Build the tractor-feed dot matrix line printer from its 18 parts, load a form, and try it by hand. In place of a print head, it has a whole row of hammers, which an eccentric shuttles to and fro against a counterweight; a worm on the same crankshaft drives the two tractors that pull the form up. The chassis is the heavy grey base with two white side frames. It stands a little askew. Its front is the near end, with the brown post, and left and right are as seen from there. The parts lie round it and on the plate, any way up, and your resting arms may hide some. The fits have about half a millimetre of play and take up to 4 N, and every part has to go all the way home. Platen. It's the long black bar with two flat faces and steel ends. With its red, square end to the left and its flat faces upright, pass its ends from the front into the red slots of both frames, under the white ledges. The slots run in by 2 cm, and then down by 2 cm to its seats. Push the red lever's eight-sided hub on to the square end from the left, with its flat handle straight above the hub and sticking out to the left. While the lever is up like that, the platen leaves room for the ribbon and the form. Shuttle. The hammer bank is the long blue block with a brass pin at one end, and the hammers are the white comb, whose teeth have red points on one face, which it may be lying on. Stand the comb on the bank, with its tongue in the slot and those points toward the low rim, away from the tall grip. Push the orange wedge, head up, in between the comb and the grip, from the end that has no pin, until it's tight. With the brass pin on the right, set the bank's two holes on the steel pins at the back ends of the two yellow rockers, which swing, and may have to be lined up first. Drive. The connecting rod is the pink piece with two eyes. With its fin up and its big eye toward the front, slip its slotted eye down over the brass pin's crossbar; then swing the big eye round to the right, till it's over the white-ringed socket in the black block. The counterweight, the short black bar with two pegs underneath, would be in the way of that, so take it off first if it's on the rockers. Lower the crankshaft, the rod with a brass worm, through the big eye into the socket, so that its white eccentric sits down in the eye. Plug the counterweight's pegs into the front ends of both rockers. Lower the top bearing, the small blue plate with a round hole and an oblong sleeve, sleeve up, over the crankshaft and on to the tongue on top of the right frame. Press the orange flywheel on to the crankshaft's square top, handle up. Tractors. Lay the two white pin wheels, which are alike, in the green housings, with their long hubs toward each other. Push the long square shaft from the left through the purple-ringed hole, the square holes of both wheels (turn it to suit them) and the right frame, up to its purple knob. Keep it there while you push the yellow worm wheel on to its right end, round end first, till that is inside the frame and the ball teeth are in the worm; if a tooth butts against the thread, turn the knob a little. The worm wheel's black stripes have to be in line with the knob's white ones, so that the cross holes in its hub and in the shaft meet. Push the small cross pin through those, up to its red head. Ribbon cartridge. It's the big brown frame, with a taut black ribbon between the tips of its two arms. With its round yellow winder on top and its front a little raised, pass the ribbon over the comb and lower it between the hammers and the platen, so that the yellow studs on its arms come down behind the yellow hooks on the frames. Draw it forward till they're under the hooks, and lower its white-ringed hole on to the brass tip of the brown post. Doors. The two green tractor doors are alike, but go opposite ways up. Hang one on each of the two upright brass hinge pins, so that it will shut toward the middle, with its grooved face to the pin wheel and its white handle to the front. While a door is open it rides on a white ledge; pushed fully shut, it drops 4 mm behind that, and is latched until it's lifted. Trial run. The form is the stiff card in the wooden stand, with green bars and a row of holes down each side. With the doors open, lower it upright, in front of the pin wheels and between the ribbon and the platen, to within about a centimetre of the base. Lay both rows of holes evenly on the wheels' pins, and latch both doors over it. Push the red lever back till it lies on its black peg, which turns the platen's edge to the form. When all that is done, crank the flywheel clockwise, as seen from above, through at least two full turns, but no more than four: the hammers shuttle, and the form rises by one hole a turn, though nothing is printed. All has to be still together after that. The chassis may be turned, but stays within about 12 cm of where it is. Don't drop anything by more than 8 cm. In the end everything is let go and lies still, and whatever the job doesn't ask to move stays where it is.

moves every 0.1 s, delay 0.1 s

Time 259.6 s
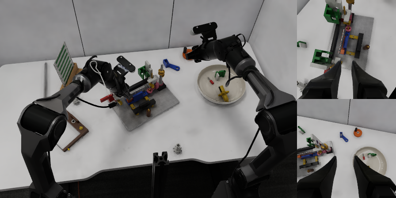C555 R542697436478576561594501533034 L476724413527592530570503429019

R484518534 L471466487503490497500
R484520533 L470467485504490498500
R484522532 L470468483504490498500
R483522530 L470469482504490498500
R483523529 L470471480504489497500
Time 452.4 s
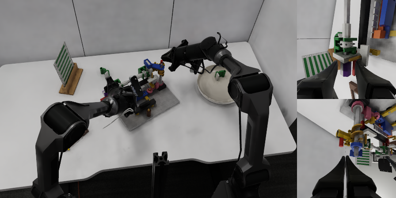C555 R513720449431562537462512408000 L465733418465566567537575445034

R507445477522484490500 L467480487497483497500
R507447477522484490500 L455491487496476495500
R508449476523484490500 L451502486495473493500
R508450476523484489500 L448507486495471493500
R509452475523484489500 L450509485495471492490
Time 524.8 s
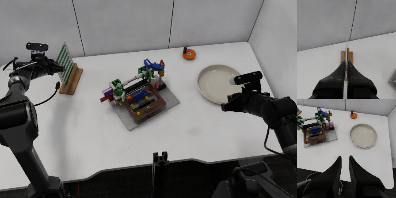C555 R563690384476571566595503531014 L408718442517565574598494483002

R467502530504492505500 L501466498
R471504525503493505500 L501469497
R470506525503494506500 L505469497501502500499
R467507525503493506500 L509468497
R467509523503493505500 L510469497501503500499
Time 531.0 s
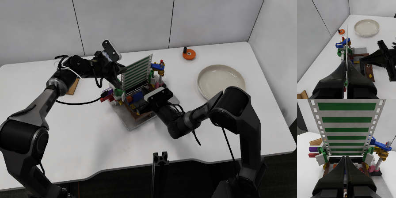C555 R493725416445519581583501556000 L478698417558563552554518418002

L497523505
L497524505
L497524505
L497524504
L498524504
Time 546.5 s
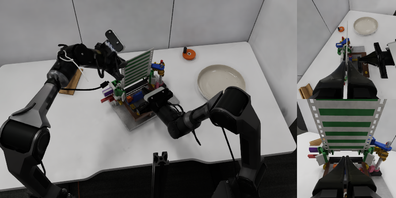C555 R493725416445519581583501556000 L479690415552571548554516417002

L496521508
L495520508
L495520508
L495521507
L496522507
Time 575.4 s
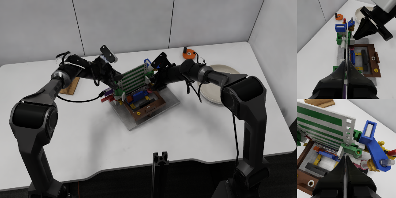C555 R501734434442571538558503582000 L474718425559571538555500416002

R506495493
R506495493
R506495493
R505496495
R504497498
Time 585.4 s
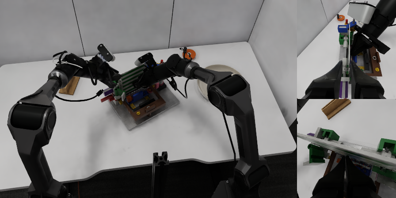C555 R484737429431571515555537575000 L471715424559570540555501417014

L491479485494496503500
L500492484489492505500
L505510482486487507500
L506521481485485508500
L505526481487483508486
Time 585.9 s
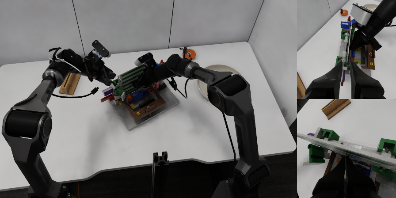C555 R484737429431571515555537575000 L467710421552576539562498422014

L503527484490480509486
L503525487494480508500
L504522489497480507500
L505521491499482506500
L506519493501485504500
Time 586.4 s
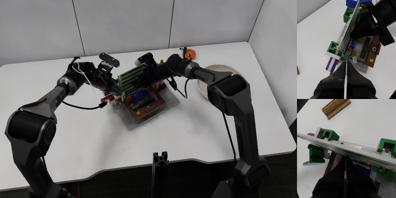C555 R484737429431571515555537575000 L469722414530587538582497442000

L505514495502489502500
L504512496502494501500
L503511497501497500500
L503511497
L503511498501499500500
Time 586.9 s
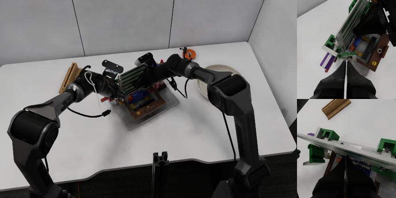C555 R484737429431571515555537575000 L470727413523588542588500453000

L504512497
L504512497
L503512497
L503509498
L502506498
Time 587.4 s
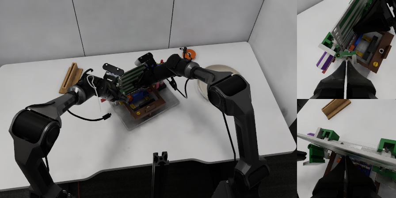C555 R484737429431571515555537575000 L470730413522587543589500454000

L502504498
L502503497
L502503497
L502503497
L502503498
L501502499
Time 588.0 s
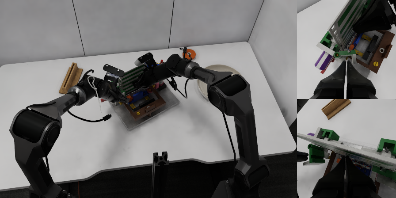C555 R484737429431571515555537575000 L470731413522587543589500454000

hold
hold
hold
L502501503
L504502507
L506502510
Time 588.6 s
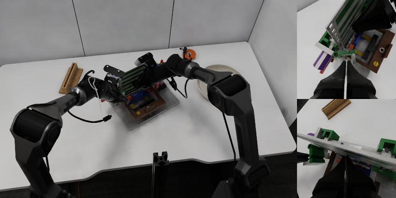C555 R484737429431571515555537575000 L471732412522588543589500453000

L507499512501499500500
L507497513
L507497512
L505497513
L502497513
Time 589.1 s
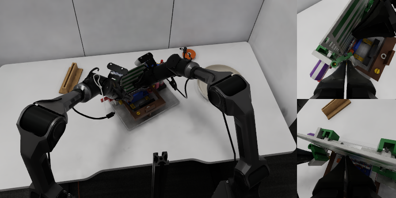C555 R484737429431571515555537575000 L473733416522587543589501454000

L500498512
L498499511
L500500504
L503500497
L503499497
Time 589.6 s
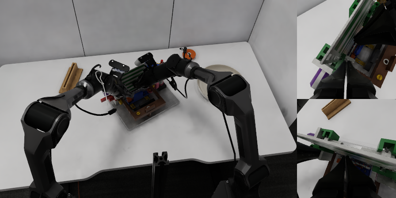C555 R484737429431571515555537575000 L474734420521588543589501454000

L503499497
L505496494
L507494491
L507492490
L506490492
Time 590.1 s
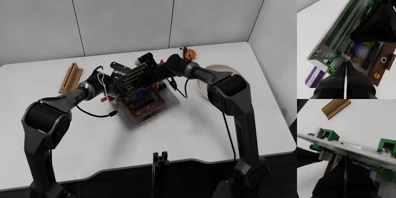C555 R484737429431571515555537575000 L476735418521588543589501454000

L505491492
L503492492
L503492491
L503492491
L501493493
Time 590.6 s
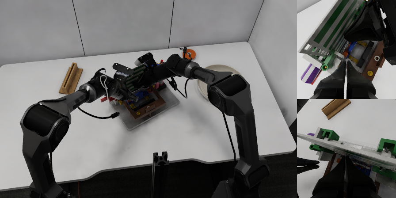C555 R484737429431571515555537575000 L478733416522587543589501454000

L499495495
L498496497
L498496497
L498496497
L498496497
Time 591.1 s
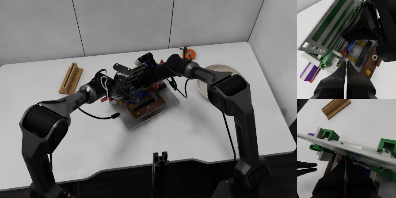C555 R484737429431571515555537575000 L479732414522587544589501454000

L499497498
L500498499
hold
hold
hold
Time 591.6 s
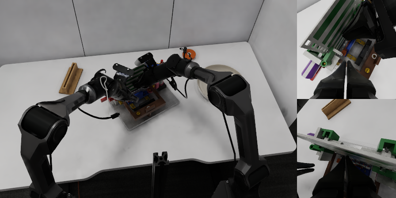C555 R484737429431571515555537575000 L478731414521588543589501454000

hold
R508495495 L501486499
R515490491 L501473497500499499500
R524482488 L491476495498493495500
R528479482 L481486493496487492500
R527480472496497498500 L476503493494484491500
R524484463494495496500 L474515492493483490500
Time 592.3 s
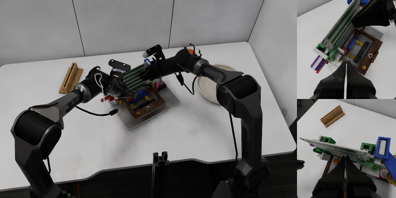C555 R491726433431567526559533574000 L475724412522587543592497460000

R520489460493494495500 L478517494495486491500
R521491459492494494500 L481516497497486491500
R524492457491495493500 L481515499498486491500
R525493456491495493500 L481515498498485492500
R527495455491496493500 L481518500498486492500
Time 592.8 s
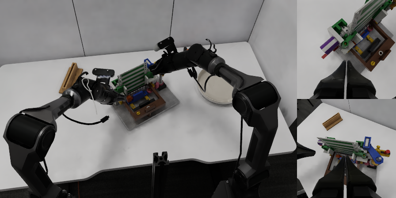C555 R500713430433567532562528573000 L466731408522589541597486478000

R529496455492497492500 L481520502498486493500
R529499456492498492500 L482520504499487493500
R530501455492498491500 L487521509500490495500
R531503455491499491500 L491522513500494497500
R531505456491499491500 L494522515500497499500
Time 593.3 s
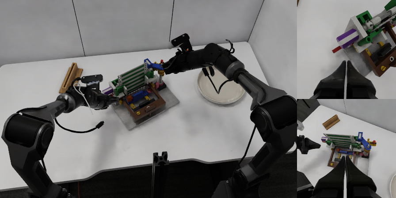C555 R512700422437568538567524570000 L459738408523588542597476496000

R532507456491501491500 L496515511
R534509455491502491500 L497508508
R532512457491502490500 L498503506
R534514457491503490500 L498502506
R535515457491504490500 L498502506
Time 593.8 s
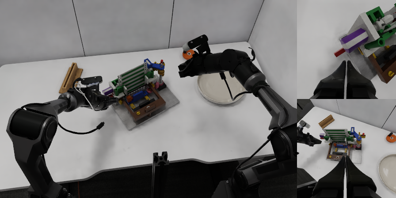C555 R526690412444568547575518563000 L458743410523588542597476498000

R534517459491504490500 L499501504
R535519459491505490500 L499500503
R537521458492506490500
R534523461491506491500
R535524461491507491500
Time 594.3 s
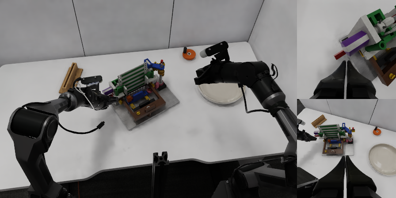C555 R538686403452568555582513555000 L458743411523588543597476498000

R537525461491509491500
R534526464491508491500
R532527467491508491500
R528529470491507492500
R525530472490506493500
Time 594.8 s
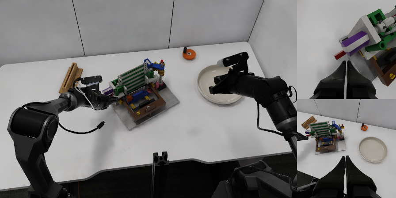C555 R552683394464566566590507542000 L458743411523588543597476498000

R522530474490505493500
R516530478489503493500
R514530480489503494500
R513530481488503494500
R512530481488502494500
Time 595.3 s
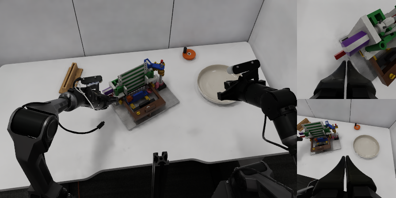C555 R559682389470564571594505535000 L458743411523588543597476498000

R512531482488502494500
R512531482488502494500
R512531482488502494500
R510531484488501494500
R507531486488501495500
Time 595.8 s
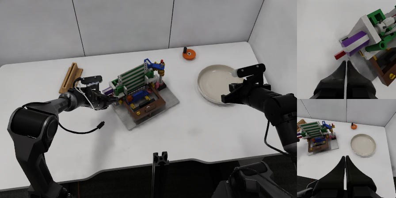C555 R562682387473563573595504531000 L458743411523588543597476498000

R505531487488500495500
R504530487487499495500
R503529488488498495500
R502529488488498495500
R502525489489499496500
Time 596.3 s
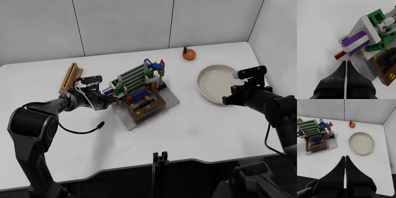C555 R563684386476564573596503529000 L458743411523588543597476498000

R501517492492499497500
R501509495495499498500
R500504498
hold
hold
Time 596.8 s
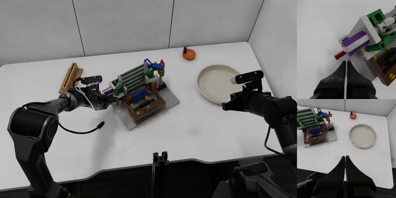C555 R564690383477571566595503530000 L458743411523588543597476498000

hold
hold
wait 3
L497500504
L494500508
L492499510
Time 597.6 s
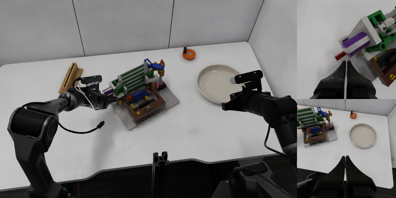C555 R564690383477572566595503530000 L457743412523587543597476498000

L492499509500500500500
L493499508
L493499508
L493500508
L493501508
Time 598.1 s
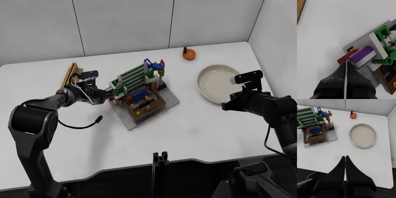C555 R564690383477572566595503530000 L454742417522587545597476499000

L494504507
L494506507
L495509506
L495510505
L496511504
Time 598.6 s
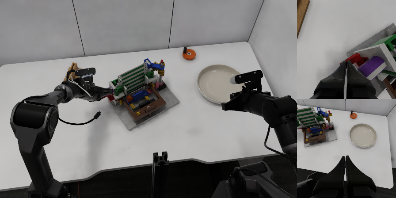C555 R564690383477572566595503530000 L451744421522587544597476499000

L497512504
L498508503
L499503502
L501496500
L502490498
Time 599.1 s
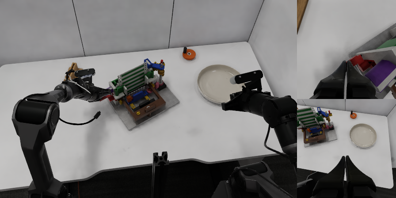C555 R564690383477572566595503530000 L450746423523587543597475498000

L502483498
L501478497
L502482497
L501489497
L501496497
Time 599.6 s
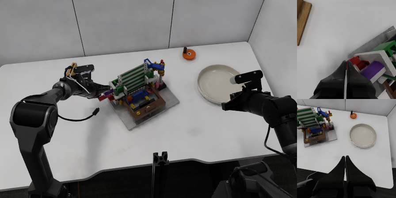C555 R564690383477572566595503530000 L450741423522587544597475499000

L502497497
L502497497
L502497497
L502497498
L502498498
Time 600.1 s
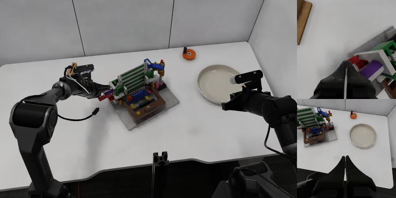C555 R564690383477572566595503530000 L450741423523587543597475500000

L501499499
hold
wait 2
R499496513500501500500 L496488495
R497491526500502500500 L493475490
R495489537500503500500 L490466485
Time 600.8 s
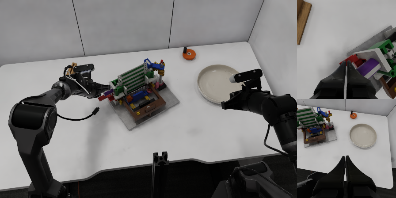C555 R563689385477572565595503530000 L450738422523587543597475498000

R494488543501504500500 L488464482
R494489545501504500500 L487465481
R493492545501504500540 L488466479501500501500
R493494545502504501540 L489467478502500502500
R493495545502504501540 L489467477503500503500
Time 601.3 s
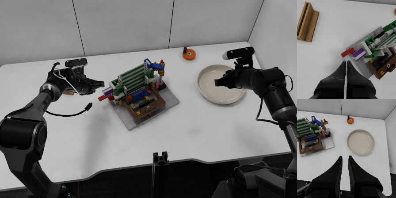C555 R561686402481574564597502525021 L447722414523587545597476497000

R496496532502502501540 L491481482
R496498531502502500534 L492483480501500502500
R495500535502502500518 L492481477501501503500
R493502543502503500505 L491476473502501504500
R496501531502503501500 L492484481502500503500
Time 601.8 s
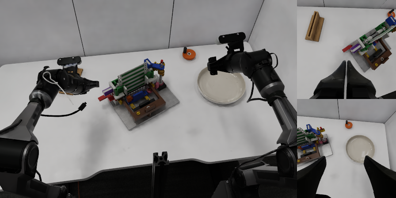C555 R558688417484575564597502523077 L445710406521585549598479494000

R496503531502503501500 L491485480502500503500
R496504534502502501500 L491484477503500504500
R495507542502502500500 L489479472504500505500
R496504530 L491486480503500504500
R497506530502502500500 L491488479503499504500
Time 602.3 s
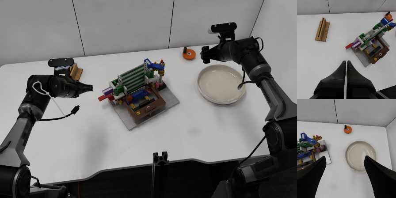C555 R555692431486576564598502520077 L441700397516582554599485492000

R497508533502503501500 L490487476503499504500
R496512540502503501500 L488483471504499504500
R498508529502502501500 L490489479503499503500
R499510528502502500500 L489492478503499504500
R499512531502503500500 L487492475504498504500
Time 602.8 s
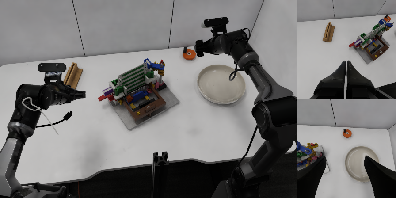C555 R553697442487576563598502519077 L438692388513579560599490492000

R498516538502503500500 L484488470505498505500
R499511527502502500500 L489493479503498503500
R499512526502502501500 L487496479503498503500
R500515529503502501500 L485499476503497504500
R499519535503503501500 L482498472504497505500
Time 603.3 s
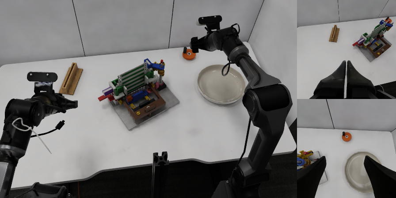C555 R551705454489577563599501517077 L433687377507575566600496493000

R501513525502502500500 L485500481503497504500
R501515524502502500500 L489508487501498502500
R501517527502502501500 L491514491501499501500
R500522532503503501500 L492519491
R502516523502502501500 L497513495
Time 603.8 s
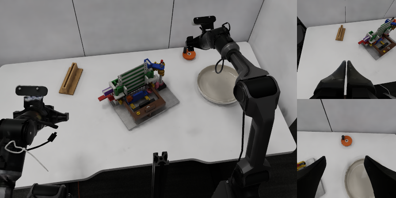C555 R549715465490577563599501515077 L427688368501572570600500498000

R502518522 L500506500
R501520524502502501500 L501501503
R500525528503502501500 L501500504
R502518520 L501501504
R503519519 L500501504
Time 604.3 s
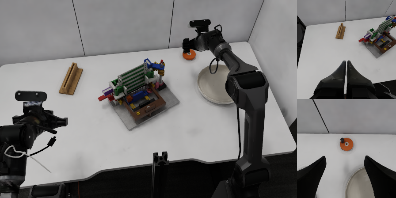C555 R547727474491577563599501514077 L426690367502572570600500497000

R503521521502502500500 L500501503
R502526525503502501500 L500501502
R503519518
R503519516
R503517516502502501500
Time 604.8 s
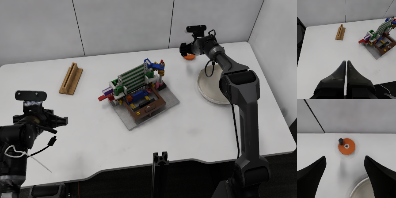C555 R547740480491578562599501513077 L426690368502571571600500497000

R503517516502502501500
R504516514
R504510510
R504506509503501501500
R504503509503501501500
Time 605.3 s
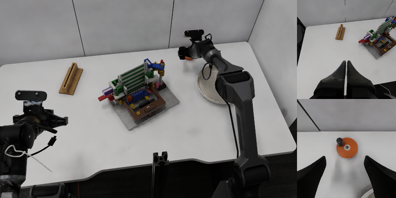C555 R546749484492578562599501512077 L426690368502571570600500497000

R504502509503501501500
R505502508503501500500
R505501507
R505501507
R504501507
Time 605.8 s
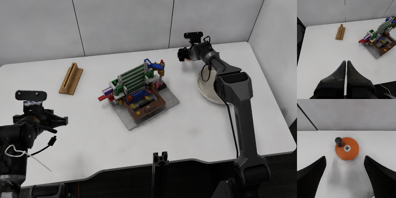C555 R546753486492578562599500512077 L426690368502571570600500497000

R504499507
R504496506
R505494505
R505492505
R505492504
